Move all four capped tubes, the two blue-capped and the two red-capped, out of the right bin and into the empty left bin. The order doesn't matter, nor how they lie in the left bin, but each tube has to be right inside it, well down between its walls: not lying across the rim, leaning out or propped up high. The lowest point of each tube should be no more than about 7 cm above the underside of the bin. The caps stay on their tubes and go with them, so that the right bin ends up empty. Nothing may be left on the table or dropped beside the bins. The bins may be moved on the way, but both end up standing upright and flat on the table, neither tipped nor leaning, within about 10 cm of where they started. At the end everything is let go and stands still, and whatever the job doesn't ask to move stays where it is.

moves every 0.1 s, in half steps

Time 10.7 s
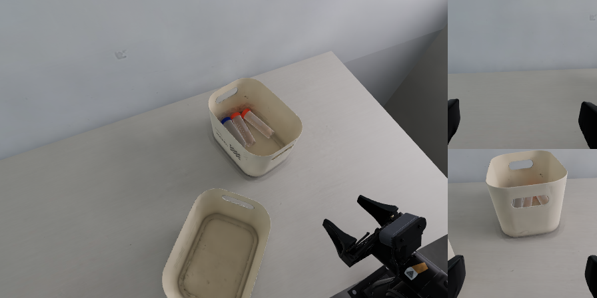C560 R559642298447531579585511552100 L433619228454510589589511545100

R489466515486502498500
R479432530473504497500
R460408559465506496500
R447408580462508497500
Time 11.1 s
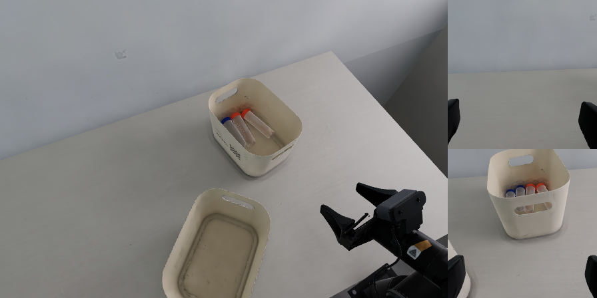C560 R555632304449544574586517548100 L433619228454510589589511545100

R438436598461510495500
R431458608464510494500
R427486613467510491500
R426502615470510490500
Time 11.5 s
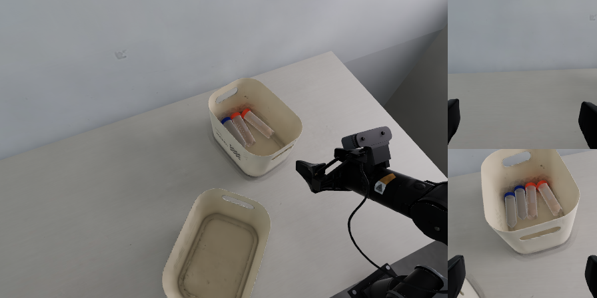C560 R543625322455561565589524538100 L433619228454510589589511545100

R426524610472510490500
R430538607474510489500
R442542588478508491500
R452540573484506491500
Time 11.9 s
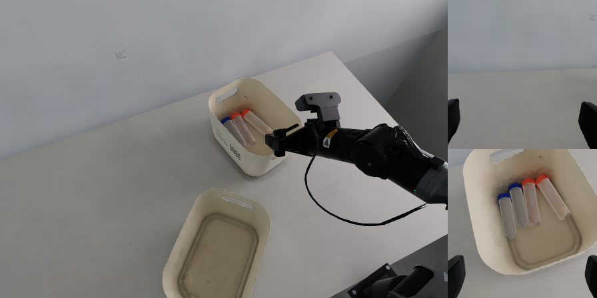C560 R531632339462573557592525529100 L433619228454510589589511545100

R474524541492504494500
R490510520
R497500507
R500498504
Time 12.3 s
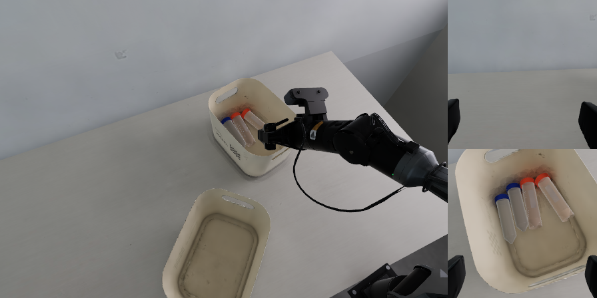C560 R529635342464575555593525526100 L433619228454510589589511545100

hold
hold
hold
hold
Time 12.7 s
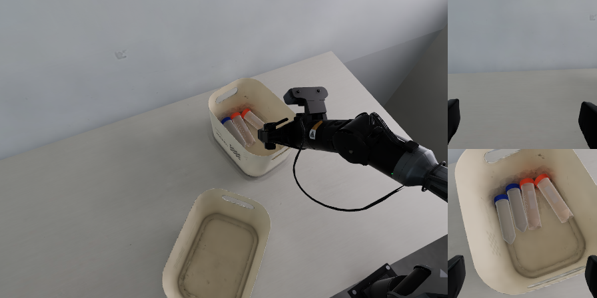C560 R529635342464575555593524527100 L433619228454510589589511545100

hold
hold
R484522524483506495460
R469546548467512491460
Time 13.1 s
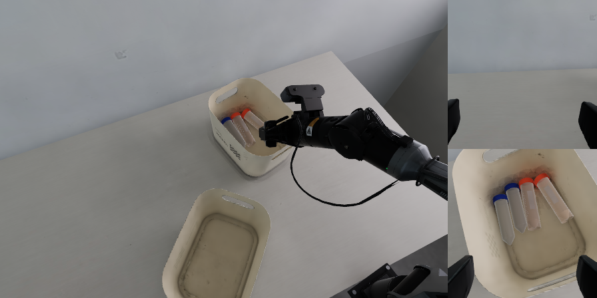C560 R528635343465577554594524526086 L433619228454510589589511545100

R459574567451518488467
R456592570444522490486
R465600559444522490495
R475602544448520489500
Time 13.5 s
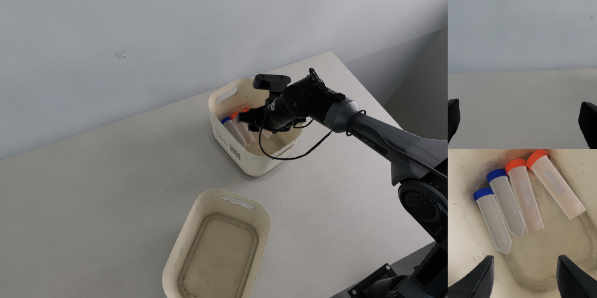C560 R520650356477591533597520512053 L433619228454510589589511545100

R490598524455514488500
R497590512462508488500
R507582499468500489500
R509574493474492489500
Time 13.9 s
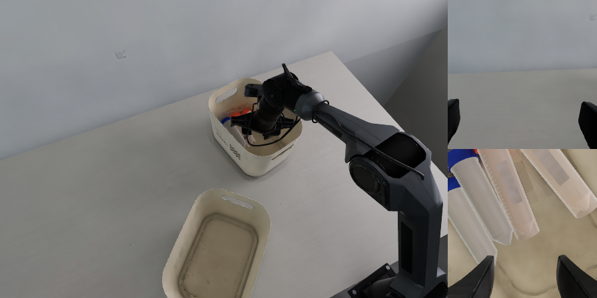C560 R519668360488599511599512504052 L433619228454510589589511545100

R514566486479486487500
R515562485480482485500
R516556483482480486500
R516552483484478487500
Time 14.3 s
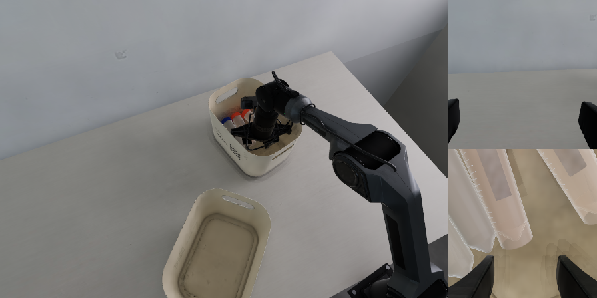C560 R521679358494600500599506512052 L433619228454510589589511545100

R514532488490484492500
R509512493495492496500
R503500497
R503496497
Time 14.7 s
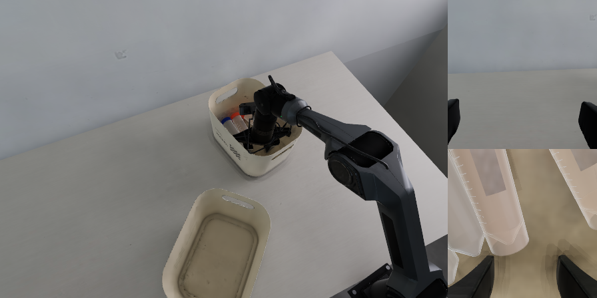C560 R522682357497600497599504517052 L433619228454510589589511545100

R503496497
R503496497
R503498497
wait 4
R498500506
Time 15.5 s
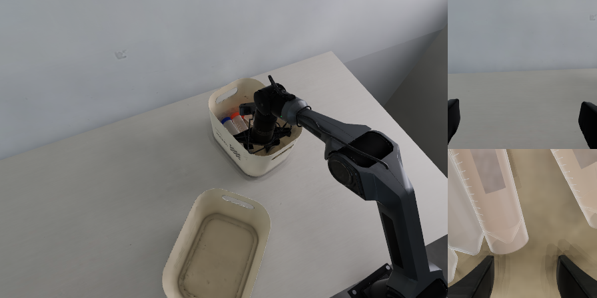C560 R522682356497600497598503517052 L433619228454510589589511545100

R494502515504500500500
R489504521
R488510523506502500500
R491512516
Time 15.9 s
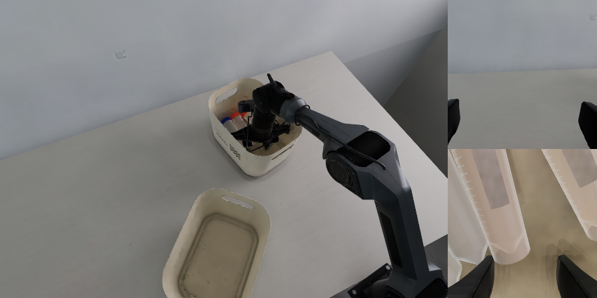C560 R521682359497600499598503518052 L433619228454510589589511545100

R494510508
R495506511507500494493
R500506515509500489493
R504504517512500486490
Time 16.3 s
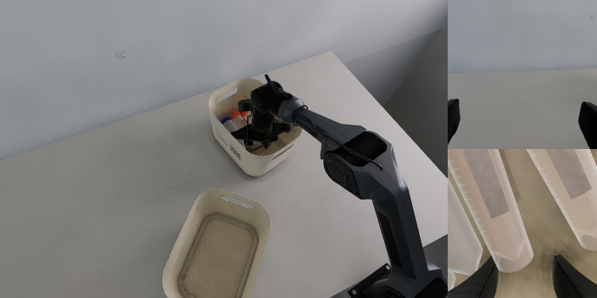C560 R522682361501600502598499518045 L433619228454510589589511545100

R502502516512500486493
R495502522513500490500
R487504527513500495500
R483506530512500496500
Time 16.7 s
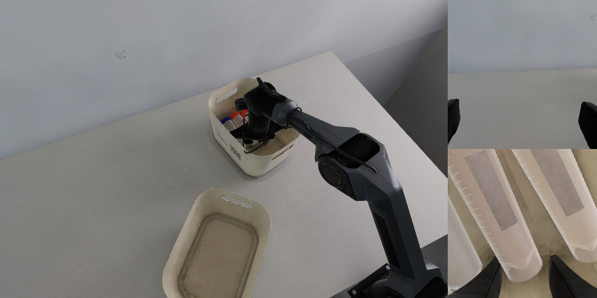C560 R522683364507599509598492518040 L433619228454510589589511545100

R481508531512500498500
R481508529511500500500
R481506529511500500500
R484506517506498502500
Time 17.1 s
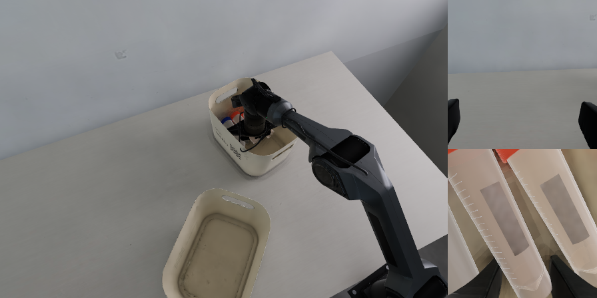C560 R520683369507599514598490518040 L433619228454510589589511545100

R485506509500496504500
R487506501498494506490
R484506496495492507490
R487506495495494507463
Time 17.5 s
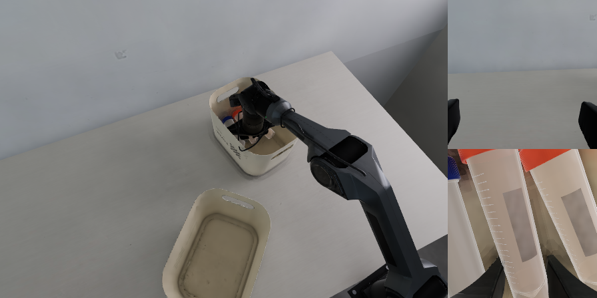C560 R518683369505599514597492522033 L433619228454510589589511545100

R491506496496498505466
R494506498497500503469
R496506498497502503471
R496506498498502504472
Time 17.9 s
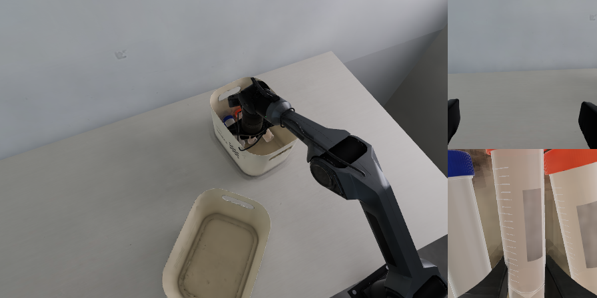C560 R518683369504599513597493523028 L433619228454510589589511545100

R498506499499502502473
R498506499
R498506499
R498506499
R498506499
R498504499
R498504499
R500504500
R500504500
R500504500
hold
R502480496501502503490
R503454493502504505490
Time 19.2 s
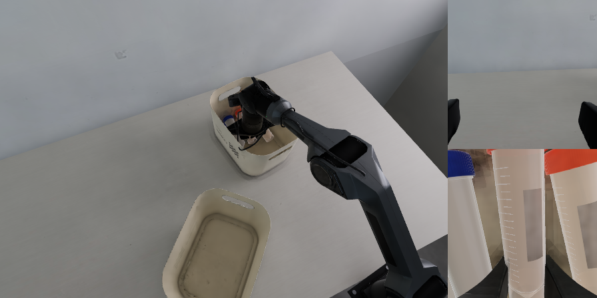C560 R518683369503599513597494522028 L433619228454510589589511545100

R503428482502506512490
R506402474503506514490
R505376463505502519490
R503364451505498519490
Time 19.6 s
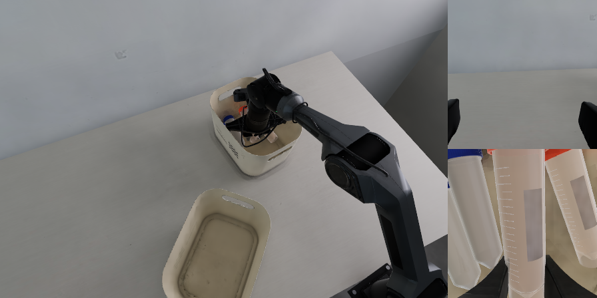C560 R518672363497599511599501517028 L433619228454510589589511545100

R499358430508486516490
R497354414514474512490
R494362394521458502490
R484368383526446496490
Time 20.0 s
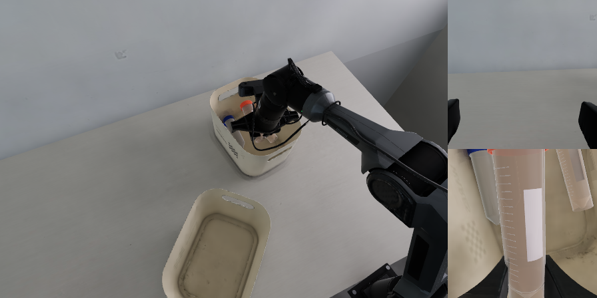C560 R519653352490598514597506524028 L433619228454510589589511545100

R478388370528432490490
R482404365530426484490
R485428359530420480490
R482446356531418478490
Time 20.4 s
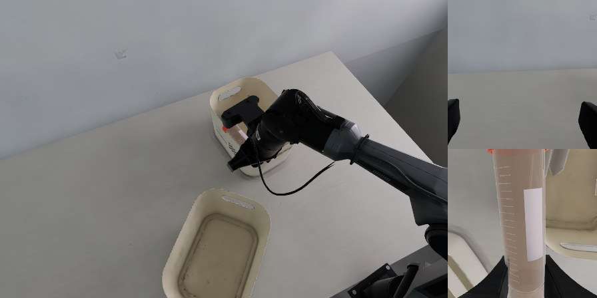C560 R513638325489597523578494562028 L433619228454510589589511545100

R481470353529418477490
R478486354526418478490
R479520368519432475490
R479548379513446473490
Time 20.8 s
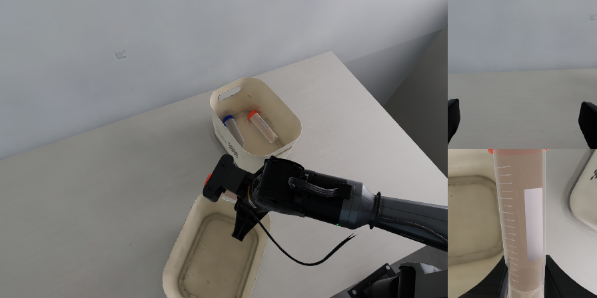C560 R509641299491596527544479587028 L433619228454510589589511545100

R481584405506476474490
R482612430502502475490
R482624454501524483490
R484622470502534490490
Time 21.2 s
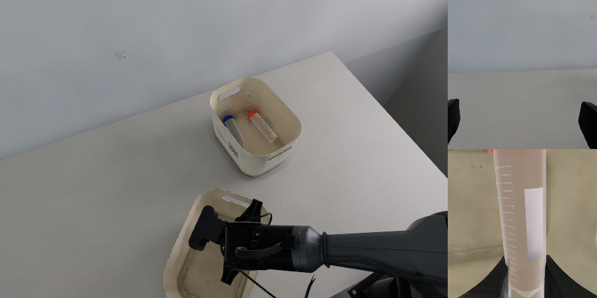C560 R506661286506596526543474586028 L433619228454510589589511545100

R484606480504534502490
R484592487504532506490
R482572492504526510490
R481560494504520512490
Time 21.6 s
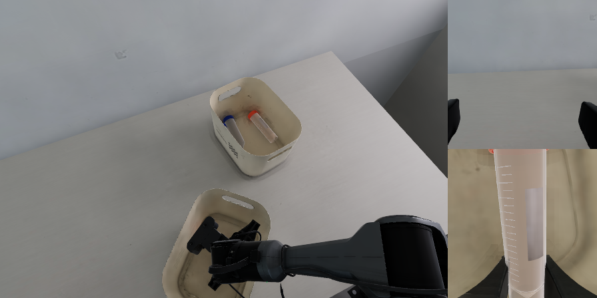C560 R504678283510597524561475575028 L433619228454510589589511545100

R486532498504510510490
R492508503504502506490
R496492505503494503490
R500488504504492500490
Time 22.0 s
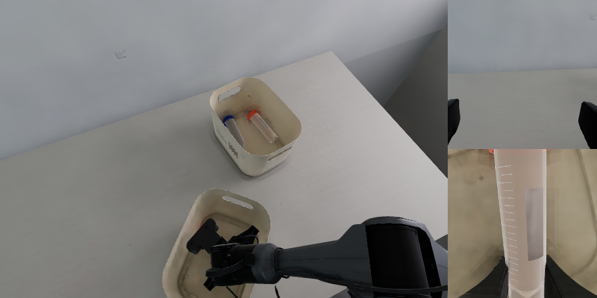C560 R503682283507597524566477571028 L433619228454510589589511545100

R500488504504492500490
R500488504504492500490
R498488504502494501490
R499490502
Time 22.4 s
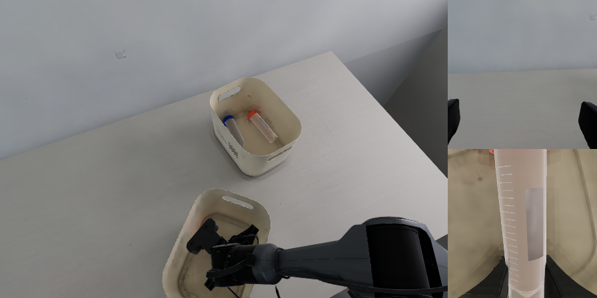C560 R503682283507597525565477572028 L433619228454510589589511545100

R499492502
R500494500
hold
hold
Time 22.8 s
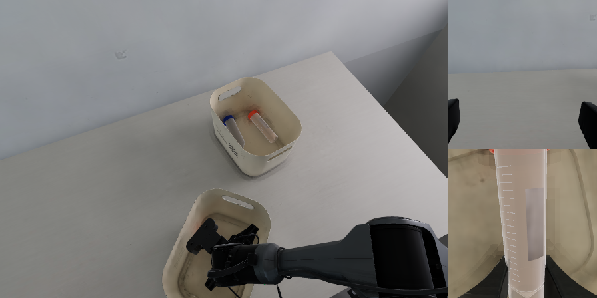C560 R503681283506597525564477573028 L433619228454510589589511545100

hold
hold
R500500500501500498517
R500500500501500498517
R500500500501500498514
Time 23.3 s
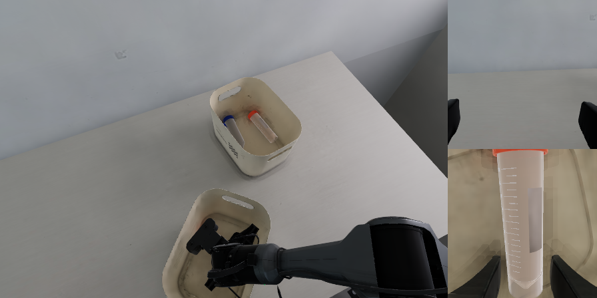C560 R503681283507597525564476573042 L433619228454510589589511545100

hold
hold
hold
hold
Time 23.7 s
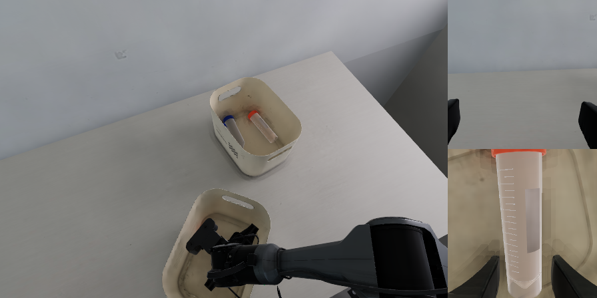C560 R503681283507596525564476573044 L433619228454510589589511545100

R496470509500490500500
R493440517499480502500
R492406525500472504500
R491386531500470506500
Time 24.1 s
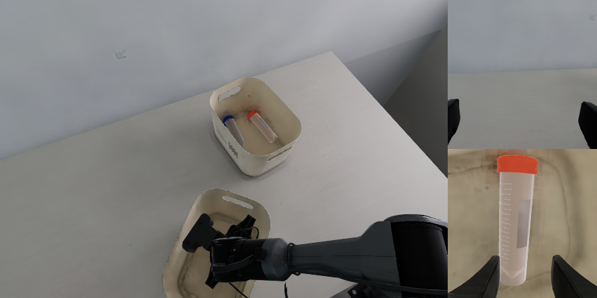C560 R501671286502596527554476580044 L433619228454510589589511545100

R496370542497468507526
R500362548496466509526
R510370569493468512513
R519382586493472512500
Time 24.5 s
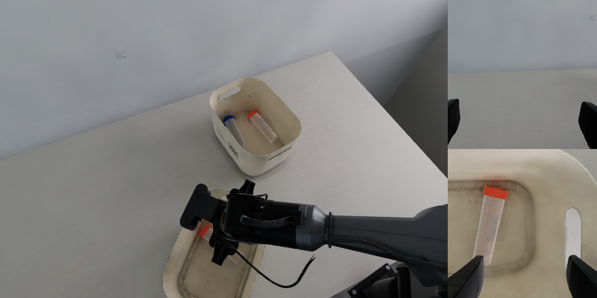C560 R500651294493596526541479589069 L433619228454510589589511545100

R530414610489480511500
R537442624486486512500
R544470635486490514500
R544488639487492516500
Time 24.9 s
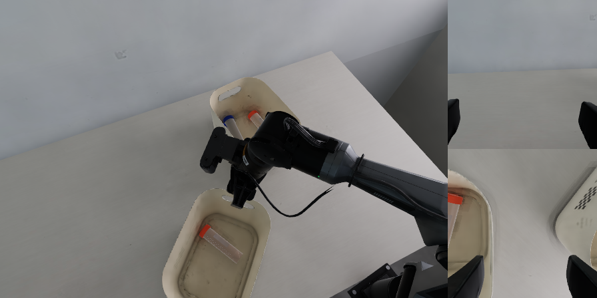C560 R508638319485597519535487593069 L433619228454510589589511545100

R544508639487492516500
R545520638489492517500
R541528630492490518500
R539534625496488520500
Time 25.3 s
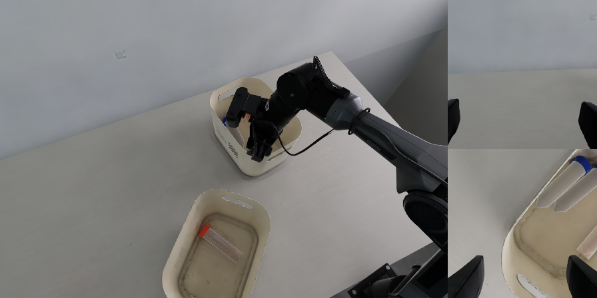C560 R515641339478597513532494594069 L433619228454510589589511545100

R529532603499490519500
R519528584501492518500
R505514550503496514500
R496504526502498510500
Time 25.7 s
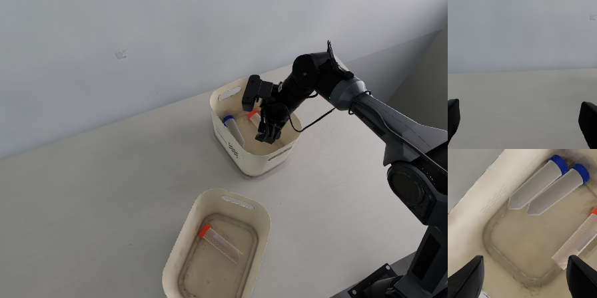C560 R521647353471595510527498596069 L433619228454510589589511545100

R492498514503500508500
R492496510501502507500
R492498508501502507500
R492498508501502507500
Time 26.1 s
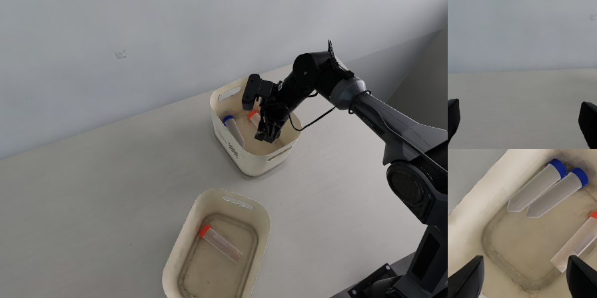C560 R520646354469595510527498596069 L433619228454510589589511545100

R494498508
R498500506
hold
hold
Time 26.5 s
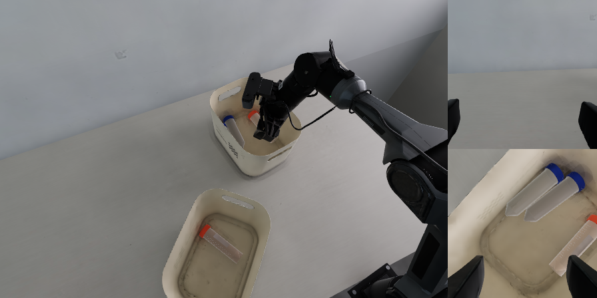C560 R520646355468594511527498596069 L433619228454510589589511545100

hold
hold
R490532518505492498500
R481564535509484495500
R477588540510482496500
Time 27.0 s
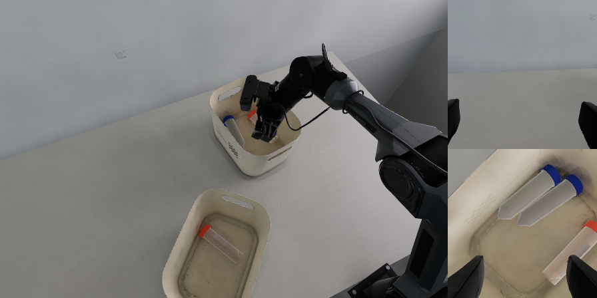C560 R519652358468594512523496597069 L433619228454510589589511545100

R477594536510484496500
R484588524508494497500
R488584512503502497500
R494580504498510499500
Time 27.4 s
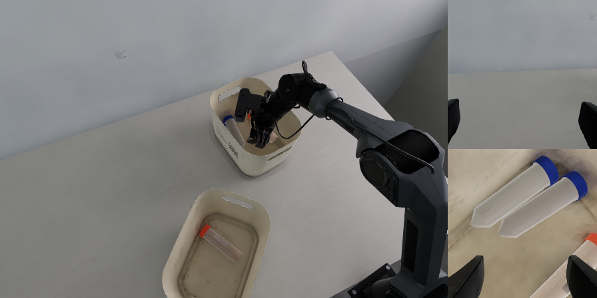C560 R517667363469594515521491597069 L433619228454510589589511545100

R497576501496516500500
R499570497495520502500
R500566496494524504500
R500542496495516502500
